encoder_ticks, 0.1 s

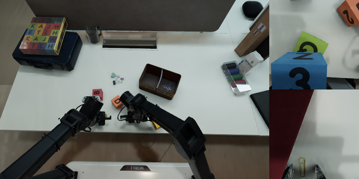R joints 46 125 95 -60 2 39, 288 -7 12, -2 -1 -100, 12 -99 1, 27. L joints -29 76 56 -52 -12 -29, 265 197 114, 33 3 -94, 4 -100 -1, 43. Camera 55 -1 895, 42 2 -91, 3 -100 0
2572,3472,3130,1365,2066,2488,27,1716,2909,2688,1457,1912,1717,43

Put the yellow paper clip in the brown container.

2574,3478,3121,1381,2066,2496,0,1716,2909,2688,1457,1912,1717,39
